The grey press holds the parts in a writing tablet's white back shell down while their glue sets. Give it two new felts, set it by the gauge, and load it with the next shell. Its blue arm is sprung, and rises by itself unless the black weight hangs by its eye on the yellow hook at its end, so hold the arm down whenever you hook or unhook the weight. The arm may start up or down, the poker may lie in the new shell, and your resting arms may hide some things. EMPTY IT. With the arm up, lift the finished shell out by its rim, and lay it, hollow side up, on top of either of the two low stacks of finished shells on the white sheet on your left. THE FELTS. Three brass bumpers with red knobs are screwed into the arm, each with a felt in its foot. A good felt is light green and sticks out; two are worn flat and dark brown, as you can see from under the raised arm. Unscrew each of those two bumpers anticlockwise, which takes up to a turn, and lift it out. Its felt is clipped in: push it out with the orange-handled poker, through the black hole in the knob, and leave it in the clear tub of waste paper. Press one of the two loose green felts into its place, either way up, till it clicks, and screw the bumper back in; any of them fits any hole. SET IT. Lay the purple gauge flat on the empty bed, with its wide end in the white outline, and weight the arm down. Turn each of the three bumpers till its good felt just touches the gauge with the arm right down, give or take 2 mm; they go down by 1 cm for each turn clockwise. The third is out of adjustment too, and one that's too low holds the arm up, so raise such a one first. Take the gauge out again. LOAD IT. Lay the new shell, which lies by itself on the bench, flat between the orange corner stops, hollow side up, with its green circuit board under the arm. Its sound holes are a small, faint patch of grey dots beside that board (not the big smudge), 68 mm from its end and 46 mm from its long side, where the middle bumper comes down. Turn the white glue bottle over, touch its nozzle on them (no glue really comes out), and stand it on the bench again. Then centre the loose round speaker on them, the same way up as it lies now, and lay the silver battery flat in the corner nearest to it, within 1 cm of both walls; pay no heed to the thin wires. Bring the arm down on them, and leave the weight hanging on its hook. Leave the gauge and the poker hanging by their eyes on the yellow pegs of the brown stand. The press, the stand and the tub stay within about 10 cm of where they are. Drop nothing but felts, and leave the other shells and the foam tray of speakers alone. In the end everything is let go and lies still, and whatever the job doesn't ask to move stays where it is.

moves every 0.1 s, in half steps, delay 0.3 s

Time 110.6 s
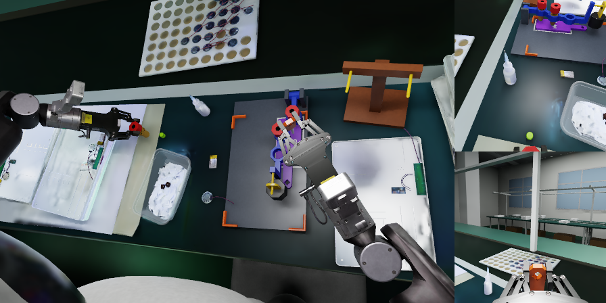C562 R485634315464477591593498536022e549632189 L369673343567574506509500400030e328589269

R625534508482556502490
R625518504474556503490
R627512503466558503490
R572496501482532502490e463520494
R516490502498508500490e475514494
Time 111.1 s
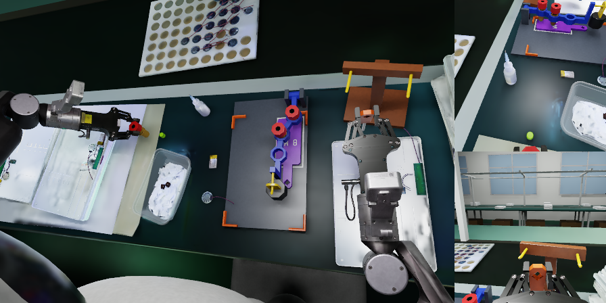C562 R516642317509490599600501492022e541633180 L369673343567574506509500400030e328589269

hold
hold
hold
hold
R506498518 L524504502
